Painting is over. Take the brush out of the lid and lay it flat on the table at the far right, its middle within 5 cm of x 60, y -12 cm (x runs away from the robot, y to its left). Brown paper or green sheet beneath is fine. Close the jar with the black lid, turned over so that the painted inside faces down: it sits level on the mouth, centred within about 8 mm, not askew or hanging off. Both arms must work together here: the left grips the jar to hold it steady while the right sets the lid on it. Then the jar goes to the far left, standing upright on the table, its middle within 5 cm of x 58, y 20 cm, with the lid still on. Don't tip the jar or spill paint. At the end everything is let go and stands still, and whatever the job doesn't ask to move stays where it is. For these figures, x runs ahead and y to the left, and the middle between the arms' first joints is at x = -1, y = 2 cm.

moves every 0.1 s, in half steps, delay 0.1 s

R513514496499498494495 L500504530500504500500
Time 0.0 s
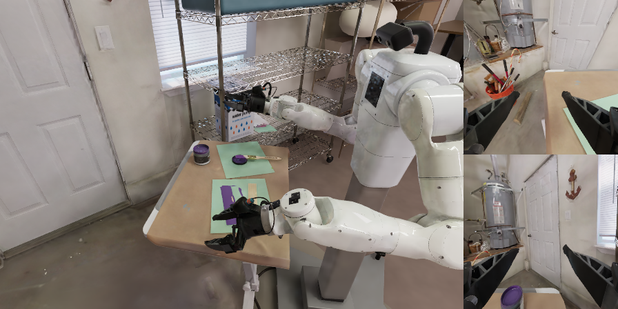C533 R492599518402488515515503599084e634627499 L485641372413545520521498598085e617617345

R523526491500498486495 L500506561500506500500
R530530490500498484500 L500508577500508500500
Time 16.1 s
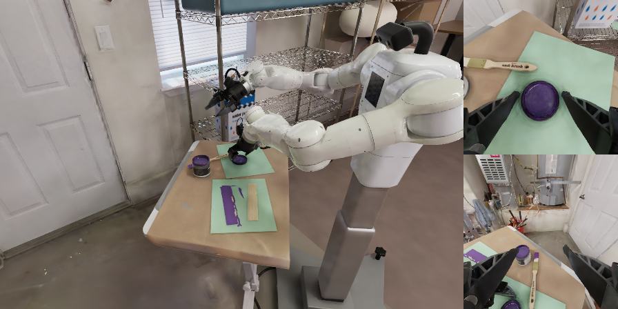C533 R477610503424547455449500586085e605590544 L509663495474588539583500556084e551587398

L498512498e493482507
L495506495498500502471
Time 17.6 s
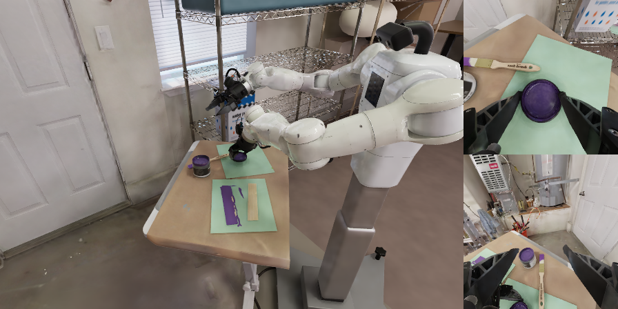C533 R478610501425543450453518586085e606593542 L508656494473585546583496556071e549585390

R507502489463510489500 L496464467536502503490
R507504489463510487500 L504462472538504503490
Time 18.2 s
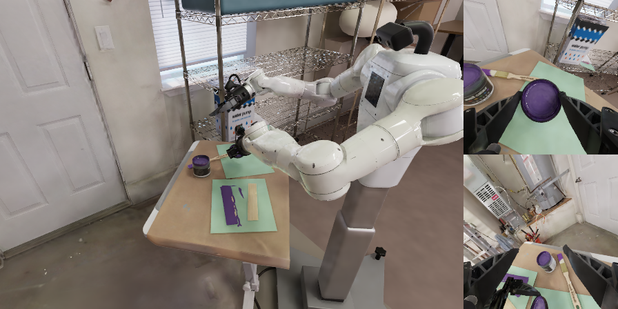C533 R481610497425532442466556576085e609601537 L505644484471558576584477549071e553587365

R515504474466502484500e509508495 L498464467536502503490
R518504472466500484500e508502501 L498464469536502503490
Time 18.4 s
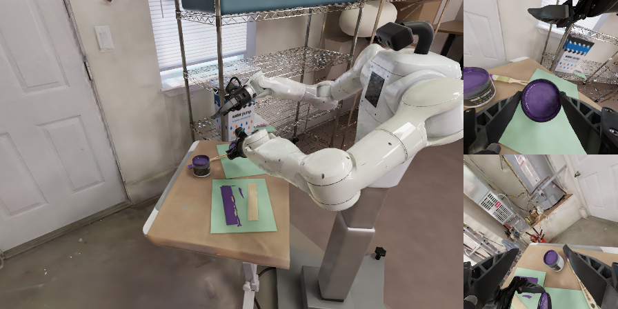C533 R482610494426528439470567568085e610603536 L505640481471546584584471545071e556588359

R520508470470496482500 L498464469538502503490
R523510465470494480500 L496466467538500503490
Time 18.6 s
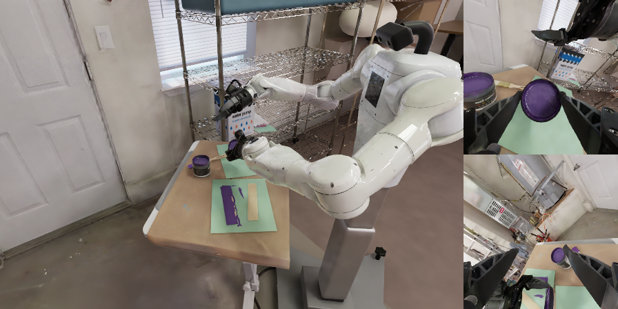C533 R485611491428526435474576559085e611604536 L505635478472533590585466540071e558590355

R523506465470494480500 L492468465536500503490
R523506463470492480500e503494506 L492468467536500503490
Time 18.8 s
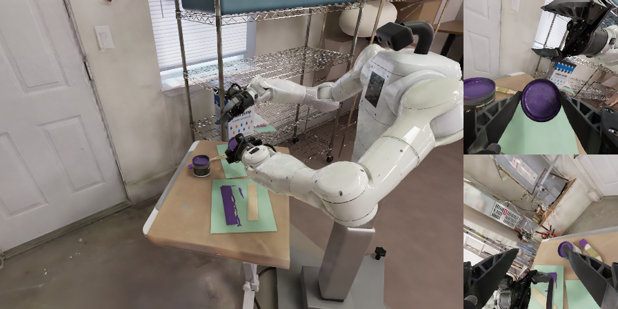C533 R487611488431523431478584550085e611605535 L504632475472521594586462534071e561591352

R525508459471490478500e500484514 L490466466536500503490e530532488
R527512459473488476500 L492468465536500503490e529534494
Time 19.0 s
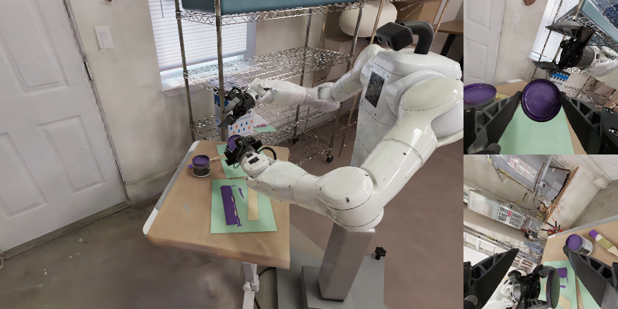C533 R489611484435520427484590539085e611604535 L504628472472507596586458528071e564594350

R530510451473484476500 L488466464538498503490
R528508453473486478500 L490466465536500503490
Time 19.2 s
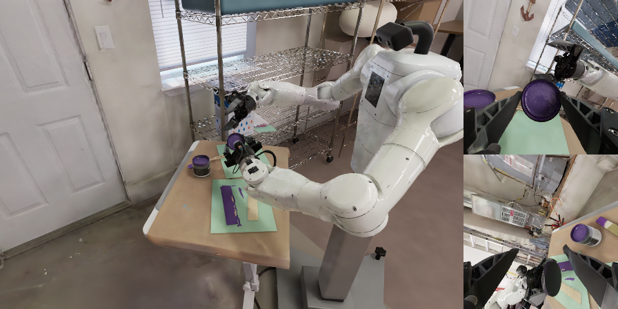C533 R493612479441518421490595529085e611604535 L503624468472493596587456522071e566597350

R516506472483492488500e496482516 L494482481520500501490
R515508474485492488500e495476522 L494484483518498500490
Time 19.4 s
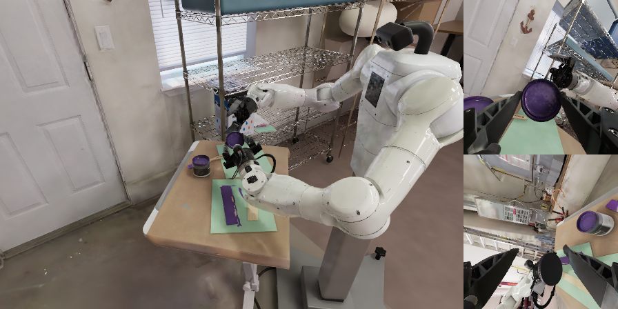C533 R494612475444514418494598521085e610603536 L502622465472485595587454518071e567599351

R520508472484490486500 L496476483524500501490
R520510468484490486500 L494482481522500501490
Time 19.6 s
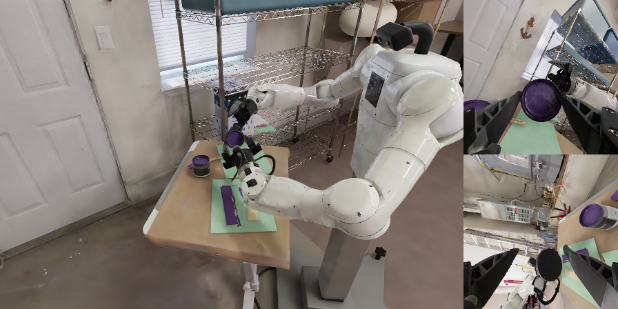C533 R496613473448512416498599515085e610602537 L502619463473477593587453514071e568600351

R510506483491494493500 L495490489512500502490
R508504485493496493500e494482513 L497490492510500501490
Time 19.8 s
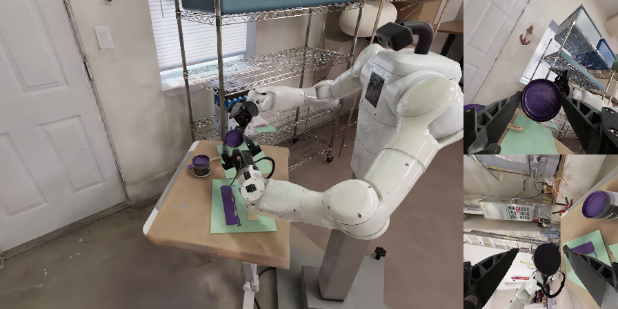C533 R497613471450510414501599511085e609602537 L502618462473472592588453512071e569602352

R510500483491496493500e492478515 L497488492512500502490
R512506483493494493500 L497490492512500500490
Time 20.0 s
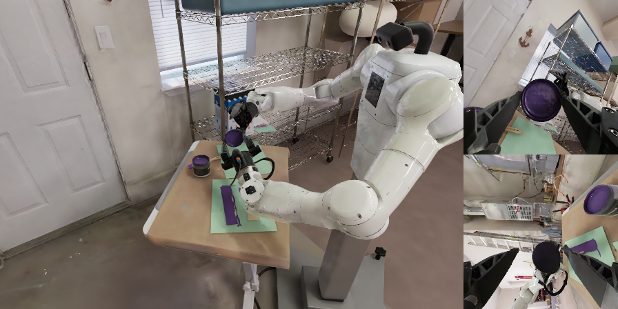C533 R498613470451508413504600508085e609600538 L501616461473468591588453510071e569602353

R510504483493494493500 L499490492512500500490
R508502485491494495500 L499490492510500501490
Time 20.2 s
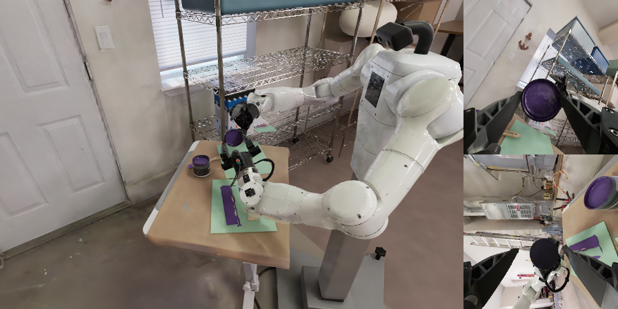C533 R499613469452507412506600505085e608600538 L501615460473464589588453507071e569603354

R508502485491496495500e491486507 L499490494510500501490
R508502487493496495500e493482511 L497490494510500501490
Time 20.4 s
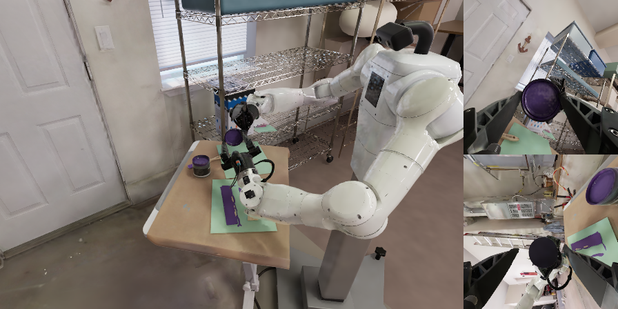C533 R500613467454504411508600501085e608599539 L501614459473461588588453506071e570604355

R505504493 L498496498
R502502496
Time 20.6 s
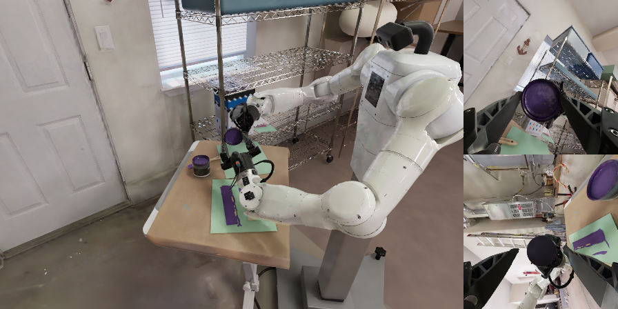C533 R500614466455504411509600500085e607598539 L501613458474459587588453505071e570605355

hold
hold
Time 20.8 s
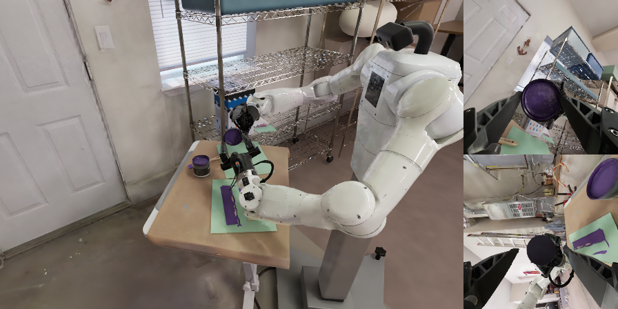C533 R500614466455504411509600500085e607598539 L501613458474458587588453505071e570605356

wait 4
R498500486
R497500475
R498500471
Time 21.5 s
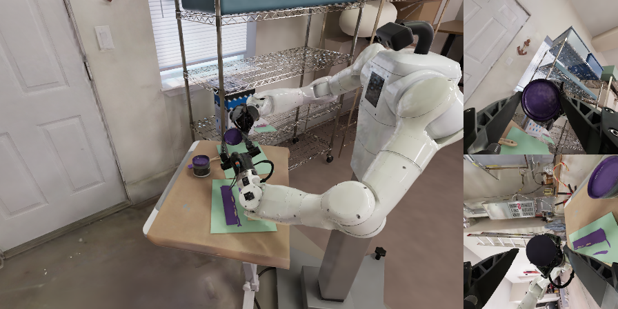C533 R500614464455504411509600500085e607599539 L501613458474458587588453505071e570605356

R499500478
R500498488e495486507
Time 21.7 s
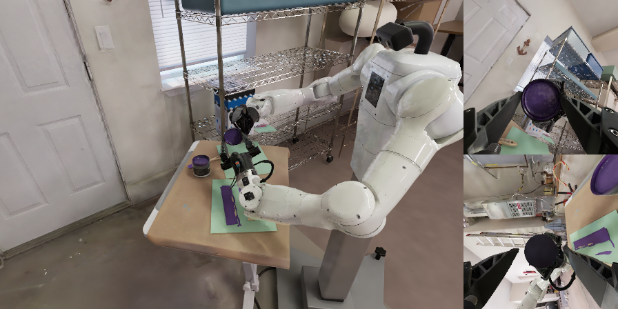C533 R500614462455504411509600500085e606599538 L501613458474458587588453505071e570605356

R499498490e495482511
R502500488
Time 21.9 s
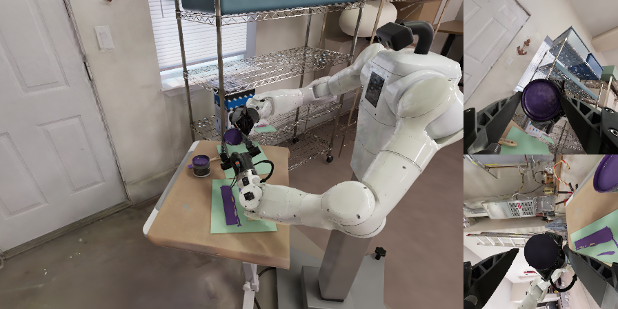C533 R500614461455504411509600500085e605598539 L501613458474458587588453505071e570605356

R502500484
R502500484
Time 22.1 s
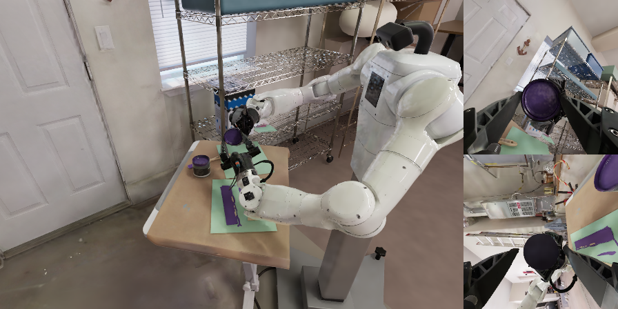C533 R500614460455504411509600500085e605597539 L501613458474458587588453505071e570605356

R502500486
R501500492500500498471
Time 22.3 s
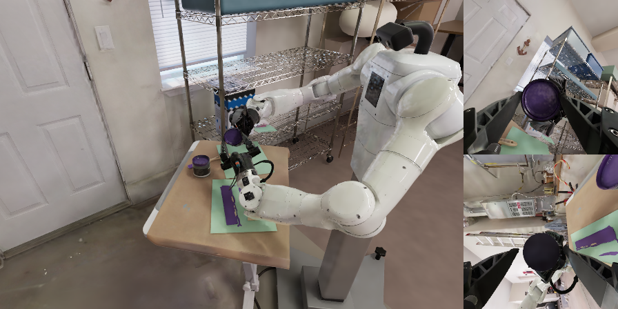C533 R500614458455504411508600500085e605597539 L501613458474458587588453505071e570605356

R500502498500500498471e499492506
R500500500500500500482
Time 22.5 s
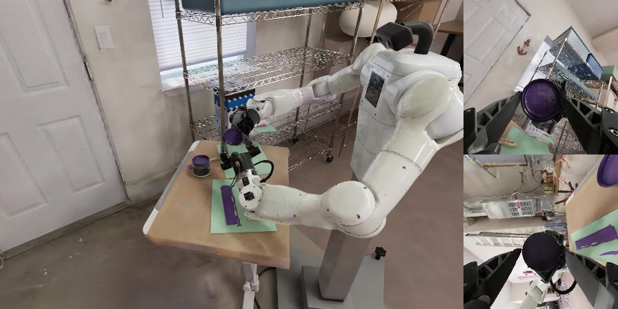C533 R500614458455505411509600500070e605597539 L501613458474458587588453505071e570605356

R500500500500500500486
R500500500500500500486
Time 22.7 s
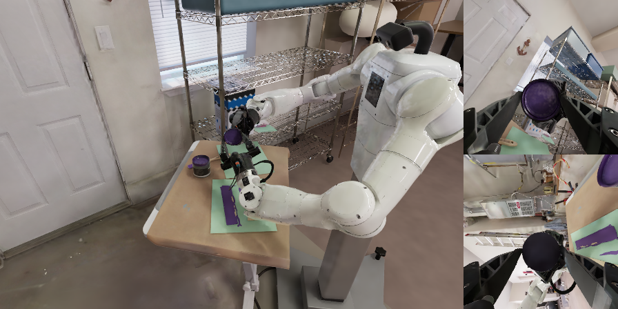C533 R500614458455505411509600500070e604597539 L501613458474458587588453505071e570605356

R500500500500502500486
hold
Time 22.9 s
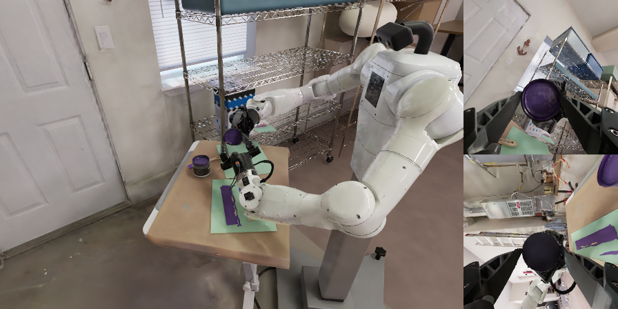C533 R500614458455505411509600500070e605597539 L501613458474458587588453505071e570605356

hold
hold
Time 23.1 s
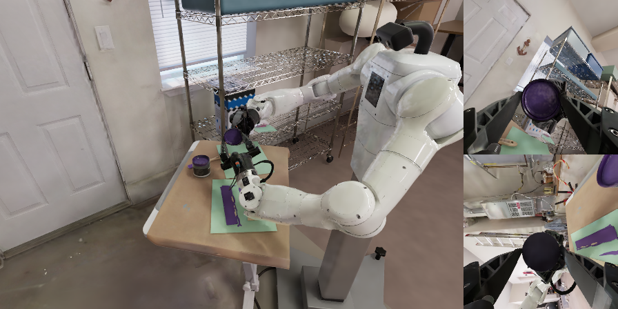C533 R500614458455505411509600500070e605597539 L501613458474458587588453505071e570605356

hold
L500500500500500500515
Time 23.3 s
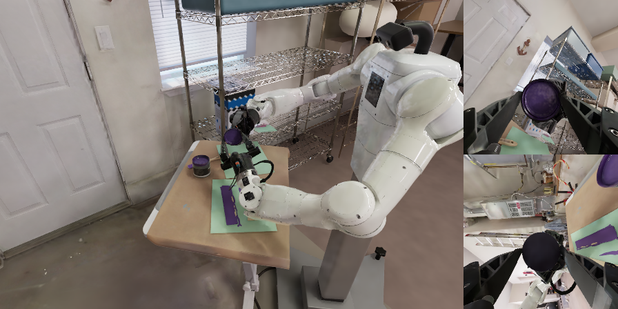C533 R500614458455505411509600500070e605597539 L501613458474458587588453505071e570605356

L500500500500500500515
L500500500500500500512
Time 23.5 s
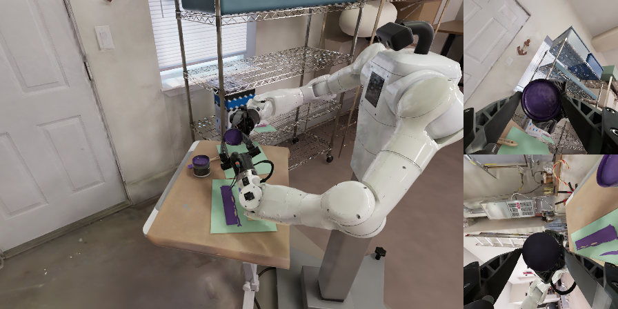C533 R500614458455505411509600500070e605597539 L501613458474458587588453505083e570605356

hold
hold
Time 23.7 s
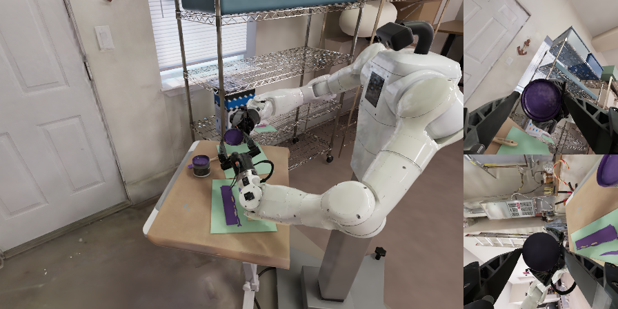C533 R500614458455505411509600500070e605597539 L501613458474458587588453505084e570605356

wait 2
R496502518508496503490 L501500480
R491506535515494506490 L501502460498500500500
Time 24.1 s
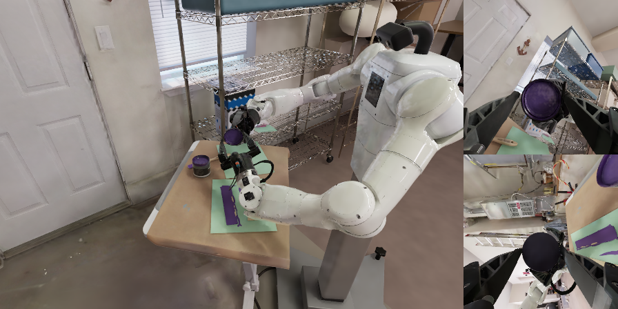C533 R500614458456506410508600502070e604596540 L501613458474458587588453504084e570604354

R481512536525492511490 L492516465490496503500
R479516524532490514490 L488526484485494504500
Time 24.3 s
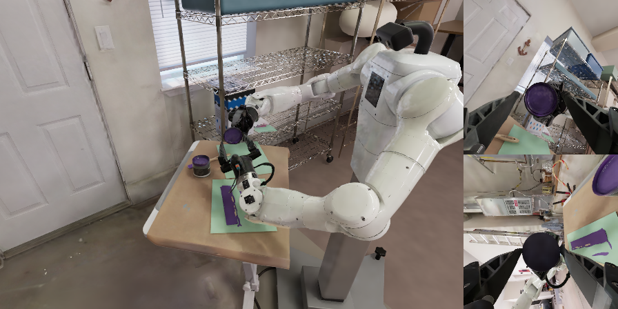C533 R499616463458513410505599512070e602594540 L500615453473461588588454507084e571604353

R478514515534488514490e464470501 L486532498481492506500
R480516516534488514490e463464503 L482540500479490505500
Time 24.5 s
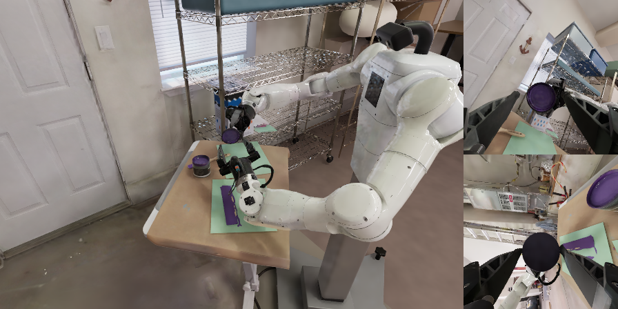C533 R497617464461521410498597524070e599592540 L499618453471466589589456513084e570603352

R482518516534486514490 L482538502479492505500
R482518516535486512490 L481538504479492505500
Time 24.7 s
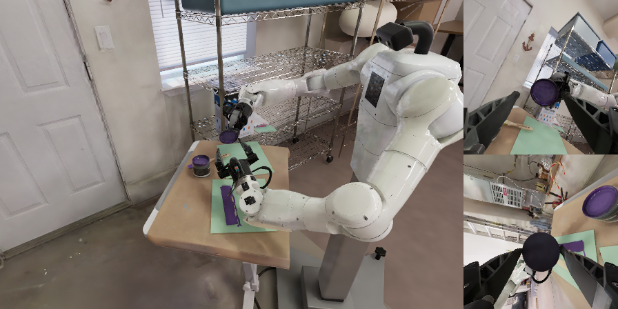C533 R495619466464531412491593536070e596589540 L497622453468472591589459518084e570602351

R480516514534488514490 L480538501477492505500
R480514516534488514490e470460500 L480540501477492505500
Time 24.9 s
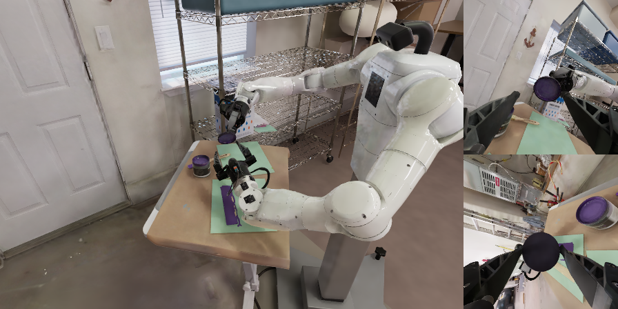C533 R493621467466540415485587547070e592586539 L495626454466479592589462524084e569601351

R482516514532488514490e468454500 L480540501479492505500e500500502
R480518518536488515490 L482540502479490505500e499502504
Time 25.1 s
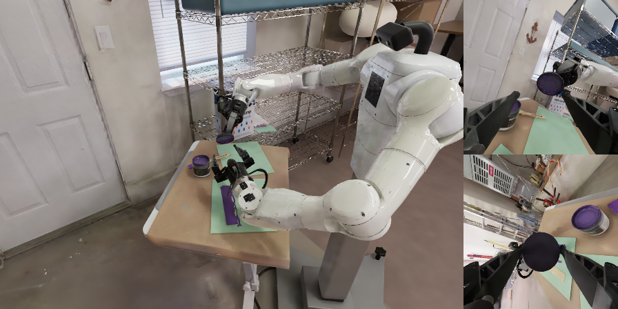C533 R491622468467548419478580556070e590583539 L493630454464485592589466530084e569601351

R482522518537488513490 L480538501479490505500
R482514512534486514490 L483536504479492505500
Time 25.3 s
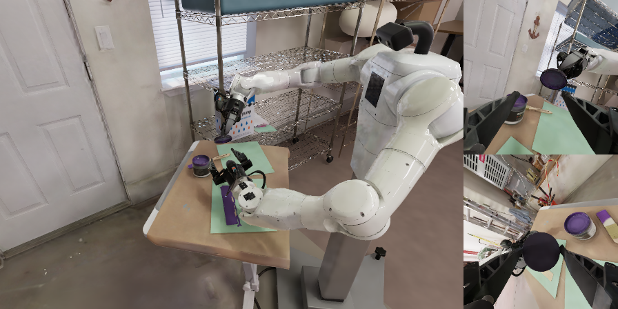C533 R489625471468557425471570565070e587579539 L490634454460492591588470536084e568601352

R482516514534486514490e474460495 L481538506479492505500
R482516514534486514490e474454495 L483540504479492505500
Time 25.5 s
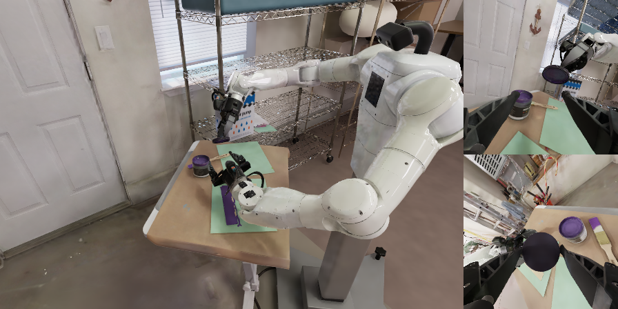C533 R487626472468564430464560571070e584576538 L488637455457497590588475541084e568600352

R482518518536488515490 L481540504477492505500
R482520516535488512490 L482540502477492505500
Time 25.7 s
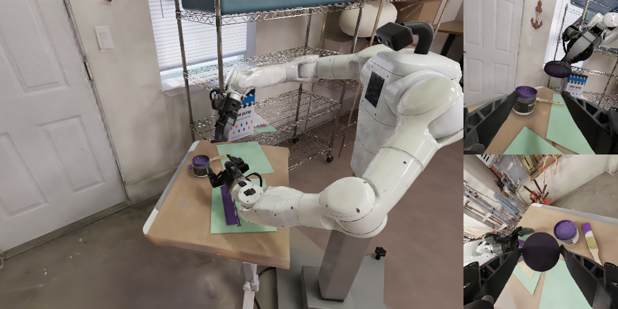C533 R485628474468571438458548577070e582572537 L486642455454504589587480546084e567600353

R482518512534486514490 L481538504479492505500
R480516512534486514490 L481540504479492503500
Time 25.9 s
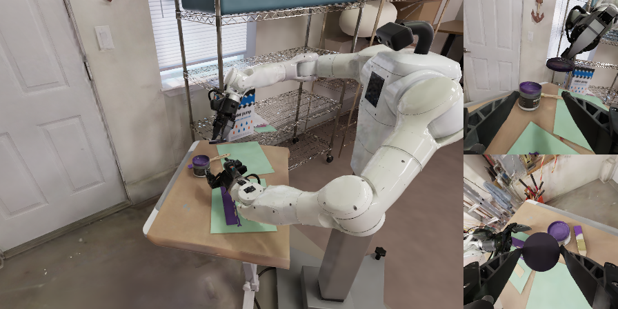C533 R484630476467577446452536580070e580570536 L484645455451509587586485550084e566600354

R489508507519492508490e487468494 L490524503488496502500
R492506503517494506490e487466494 L492520501490496503500
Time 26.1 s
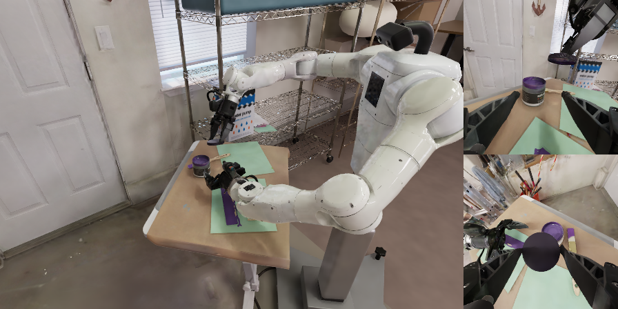C533 R482631476466580450448528581070e579568535 L483648456450513585585488552084e565600355

R490514517525494509490 L488526498485494504500
R489512507521490509490 L490524503486496502500
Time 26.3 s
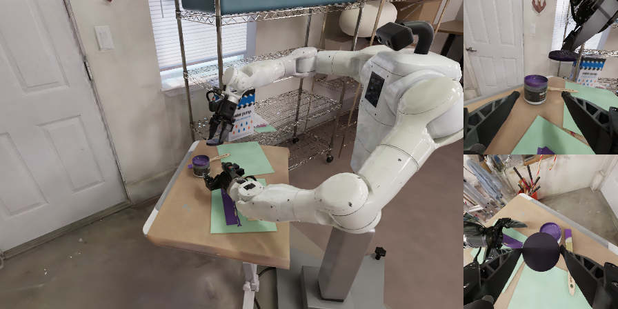C533 R481632478464583457445519582070e578565535 L482650456447517583584492554084e565600356

R496506503512494503490 L494514501492498501500
R493504505510498503490 L494512499494498501500e503508504
